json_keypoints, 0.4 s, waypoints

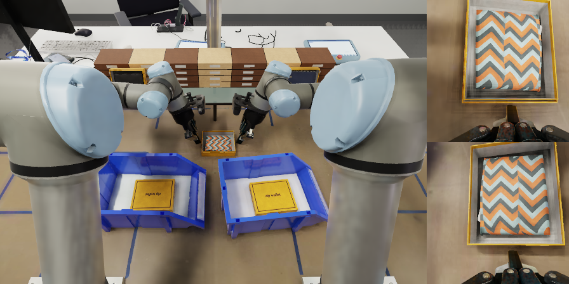R 585 -102 28, -18 34 -92, 98 0 -19, 0. L 586 60 27, -18 -35 -92, -98 0 19, 0. Camera 0 0 759, 62 0 -78, 0 -100 0
{"right": {"points": [607.5, -142.8, 139.0, 575.6, -102.5, 30.1, 595.2, -102.4, 26.2]}, "left": {"points": [607.9, 101.8, 137.7, 576.5, 59.9, 29.3, 596.1, 60.0, 25.4]}}

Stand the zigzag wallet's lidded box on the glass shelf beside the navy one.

{"right": {"points": [622.9, -144.7, 128.2, 577.9, -103.8, 24.3, 596.9, -103.7, 18.0]}, "left": {"points": [622.7, 102.5, 127.6, 577.7, 60.9, 23.9, 596.7, 61.0, 17.6]}}
